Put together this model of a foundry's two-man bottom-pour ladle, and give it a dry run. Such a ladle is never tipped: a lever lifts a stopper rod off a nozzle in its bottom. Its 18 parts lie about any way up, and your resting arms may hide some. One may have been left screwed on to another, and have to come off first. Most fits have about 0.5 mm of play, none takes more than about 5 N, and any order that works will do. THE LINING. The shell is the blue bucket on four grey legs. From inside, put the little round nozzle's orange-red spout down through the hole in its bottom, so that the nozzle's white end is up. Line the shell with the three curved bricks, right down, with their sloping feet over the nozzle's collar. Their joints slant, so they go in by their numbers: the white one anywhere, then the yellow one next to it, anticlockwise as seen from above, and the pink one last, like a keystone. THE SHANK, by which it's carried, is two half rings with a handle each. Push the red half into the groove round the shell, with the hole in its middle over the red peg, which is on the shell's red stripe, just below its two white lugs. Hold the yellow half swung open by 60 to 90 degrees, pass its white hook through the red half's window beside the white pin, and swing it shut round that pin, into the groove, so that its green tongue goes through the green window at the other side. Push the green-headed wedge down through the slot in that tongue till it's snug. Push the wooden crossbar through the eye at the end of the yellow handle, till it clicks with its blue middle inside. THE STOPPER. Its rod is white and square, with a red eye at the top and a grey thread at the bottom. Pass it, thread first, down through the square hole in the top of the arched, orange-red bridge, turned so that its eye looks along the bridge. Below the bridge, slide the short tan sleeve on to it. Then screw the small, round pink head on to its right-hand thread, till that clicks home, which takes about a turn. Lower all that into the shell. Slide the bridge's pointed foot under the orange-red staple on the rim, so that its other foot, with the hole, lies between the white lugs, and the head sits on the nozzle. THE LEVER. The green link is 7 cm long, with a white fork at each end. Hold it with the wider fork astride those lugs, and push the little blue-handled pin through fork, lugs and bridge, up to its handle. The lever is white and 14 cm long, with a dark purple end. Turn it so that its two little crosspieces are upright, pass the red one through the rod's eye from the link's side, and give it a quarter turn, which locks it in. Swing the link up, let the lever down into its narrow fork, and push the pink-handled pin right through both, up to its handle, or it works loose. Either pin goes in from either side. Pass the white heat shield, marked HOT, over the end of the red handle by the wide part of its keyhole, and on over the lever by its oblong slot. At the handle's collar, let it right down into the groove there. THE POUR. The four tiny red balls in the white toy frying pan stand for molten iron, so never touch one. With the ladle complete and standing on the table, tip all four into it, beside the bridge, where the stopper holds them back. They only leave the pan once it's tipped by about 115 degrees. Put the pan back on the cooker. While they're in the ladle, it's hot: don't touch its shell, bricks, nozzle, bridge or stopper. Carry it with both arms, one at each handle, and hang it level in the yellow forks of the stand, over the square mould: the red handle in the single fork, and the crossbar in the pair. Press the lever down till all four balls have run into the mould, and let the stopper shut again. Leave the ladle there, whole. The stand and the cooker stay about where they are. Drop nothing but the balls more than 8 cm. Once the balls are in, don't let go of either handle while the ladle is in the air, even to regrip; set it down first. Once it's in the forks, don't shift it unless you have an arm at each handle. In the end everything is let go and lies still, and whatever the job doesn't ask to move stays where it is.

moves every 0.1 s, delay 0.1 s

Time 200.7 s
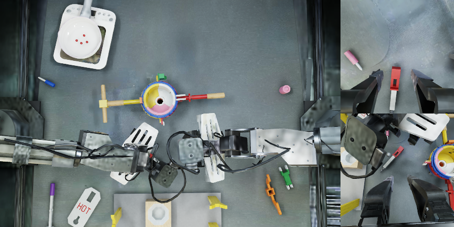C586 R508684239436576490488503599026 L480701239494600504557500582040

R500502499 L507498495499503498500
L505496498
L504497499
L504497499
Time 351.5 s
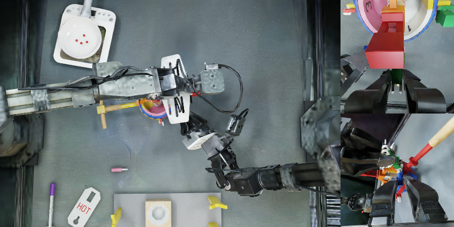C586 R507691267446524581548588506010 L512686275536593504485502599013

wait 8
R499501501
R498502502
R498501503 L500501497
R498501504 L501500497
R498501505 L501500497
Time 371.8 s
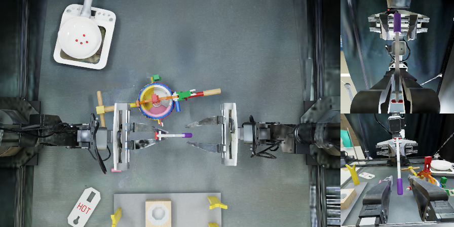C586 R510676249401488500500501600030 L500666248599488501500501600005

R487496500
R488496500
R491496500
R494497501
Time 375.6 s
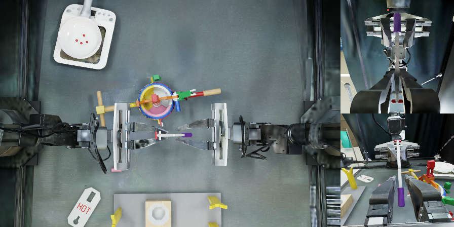C586 R504674249401488500500501600017 L500666249599488501499501600005

R500497500
R500496500
R500497500
hold
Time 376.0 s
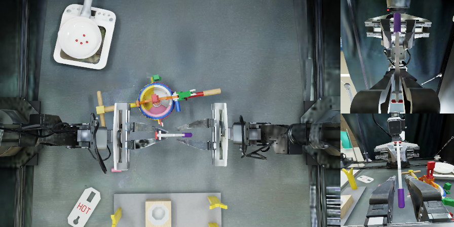C586 R504674249401487500500501600017 L500666249599488501499501600005

hold
hold
R500500500501500500484
R500500500501500500484
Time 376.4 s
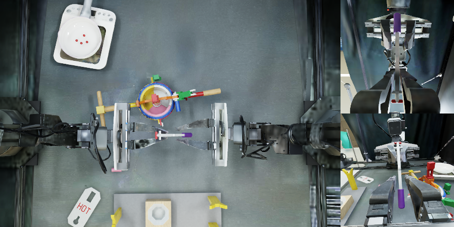C586 R504674249401487500500501600006 L500666249599488501499501600005

R500500500500500500495
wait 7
L500500499500500500514
L500501499500500500509
L500500500500500500506
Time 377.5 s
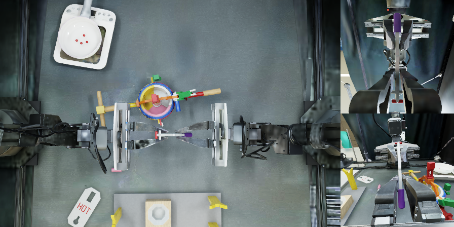C586 R504674249401487501500501600005 L500666249599488501499501600014

hold
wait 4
L487502500
L474503500
L477503500
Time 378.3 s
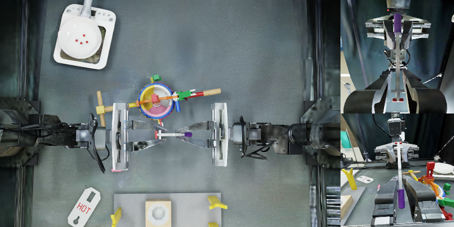C586 R504674249401487501500501600005 L497666249599488501499501600014

L487501500
R492480499489492506496 L495501500
R484460498479483511496 L497501500
R484452503472476511496 L498501500
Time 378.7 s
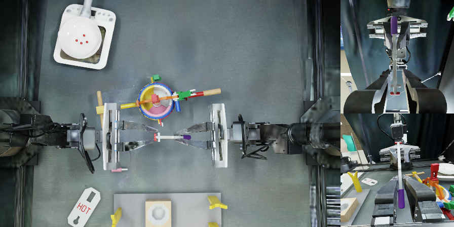C586 R502668247402481493490514598005 L494666249599488501500501600014

R488454505470472509496 L498501500
R495463506471468503496 L493504497499505509500
R500470507473465498496 L489507494498511517500
R506481511476465491496 L496511498504511527512
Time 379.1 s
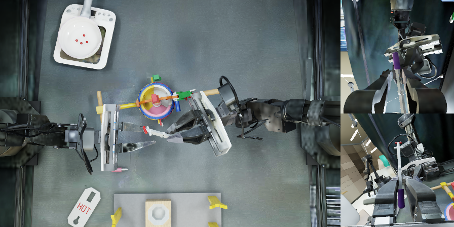C586 R499654248411469467455549574005 L492667246600496493507503600014

R510490515478466485496 L505514504511510534512
R515504520481468477496 L515514507512503537508
R519511524484470473496 L519513512512495537500
R523520530486475467496 L520512512506486535500
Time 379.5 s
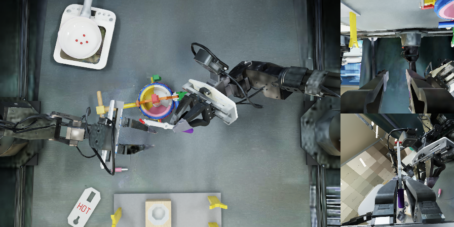C586 R503652253424477439449579535005 L494674248591540490511499599025

R526525532487478464496 L520510510503480533500
R528531536488483461496 L520510510507477530500
R529534538489486459496 L520509512514478528500
R526537536491490461496 L520507513524481523500
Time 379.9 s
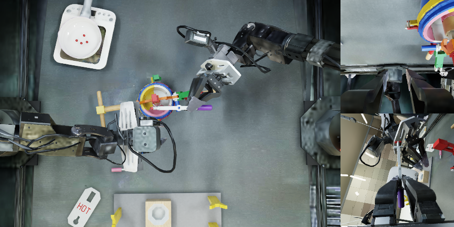C586 R513661265435501424489599511005 L500679251567572515487491599025

R523538534491493463496 L519506514530483520500
R507532521494496477496 L518504515535483515500
R492525509497499489496 L517502515537483512500
R489514502499500497496 L516500516538482507500
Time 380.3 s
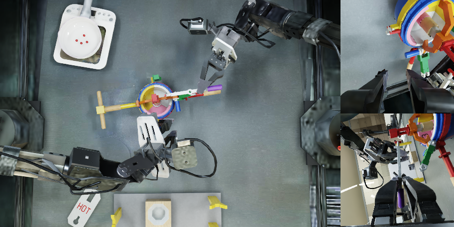C586 R517673273443516420521598504005 L505684256543572555475451584025

R492506499 L515499516538481503500
R496501500 L514498517538480498500
R498500501 L513497516538479495500
R498500501 L512496516537479491500
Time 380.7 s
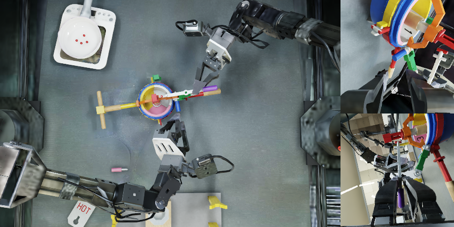C586 R516674273443517419522597504005 L509688261523541588463419547025

R498500501 L510496516536479487500
L507496518534478482500
L505496520532477479500
L502493518521484484500
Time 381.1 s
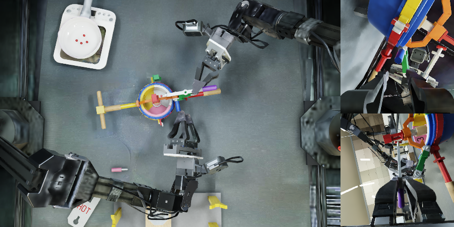C586 R515674273443516419522597504005 L512691265504499600446416501025

L500490513510491490500
L501487505504497493500
L501487502502499495500
L501488502501499495500
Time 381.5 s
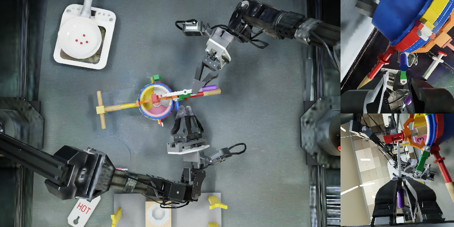C586 R515674273443516420522597504005 L512692268497491600442419491025

L501488502501499496500
L501489501501499496500
L501491501500499497500
L500493502
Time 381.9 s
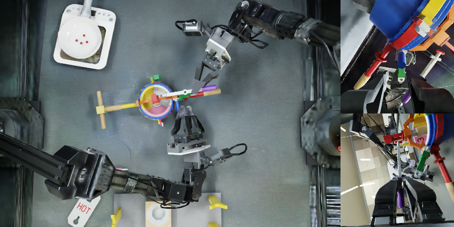C586 R515674273443516420522597504005 L512690268496490599440420490025

L500495502
L500496502
L500498501
hold
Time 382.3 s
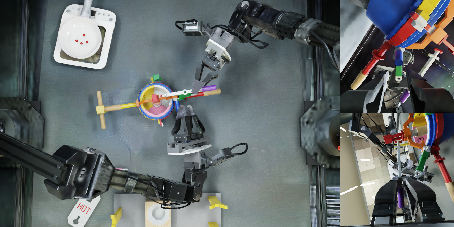C586 R515674273443516420522597504005 L512689268496490599439421490025

hold
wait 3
R498501499500499500496 L500500507
R496501499 L499500514
R495502497499498501496 L499499519
